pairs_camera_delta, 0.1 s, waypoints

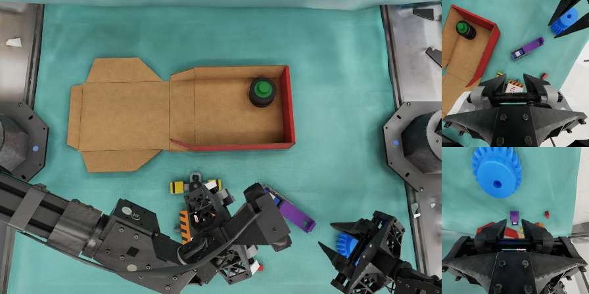R 214 175 578, -42 -10 90, -60 78 -19, 37. L 30 123 541, 38 -10 92, 47 88 -10, 45. Camera 680, 2 -21 -98

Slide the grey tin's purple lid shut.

R: position x=+0 y=+1 z=+0 rotation rx=+0.0 ry=-0.4 rz=-0.1 grip=+1 | L: position x=+34 y=-36 z=+33 rotation rx=-4.5 ry=+5.0 rz=+46.4 grip=+8
